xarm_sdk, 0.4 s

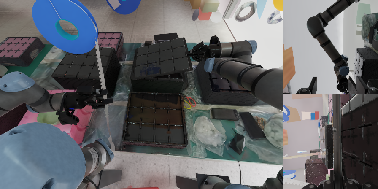R 692 -204 275, 9 97 -23, -2 -23 -97, 13. L 312 175 360, 14 -99 6, 1 -6 -100, 65. Camera 76 -1 764, 53 9 -84, 8 -100 -5
right.set_servo_cartesian([692.0, -204.2, 274.7, -103.4, 0.1, -5.6])
right.set_gripper_position(128)
left.set_servo_cartesian([312.4, 174.5, 360.2, -86.8, 0.1, -171.7])
left.set_gripper_position(635)

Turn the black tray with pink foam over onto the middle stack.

right.set_servo_cartesian([708.1, -203.5, 268.1, -102.9, 0.0, -7.6])
right.set_gripper_position(3)
left.set_servo_cartesian([312.5, 174.6, 360.3, -86.8, 0.1, -171.8])
left.set_gripper_position(637)
